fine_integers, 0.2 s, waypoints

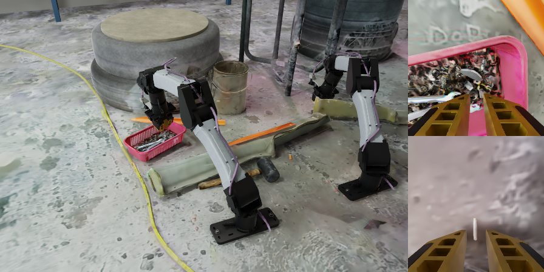R 523 -426 13, 31 4 -95, 8 -100 -2, 21. L 511 324 68, 18 -15 -97, 26 -95 19, 14. Camera -586 593 788, 77 -31 -56, -37 -93 0
52268,-42636,1319,-30669,-1107,-4974,2075,51080,32369,6823,29307,4142,2412,1448

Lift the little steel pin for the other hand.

52207,-42504,451,-30711,-1029,-5137,2030,49838,28417,12241,27942,3995,3599,1382
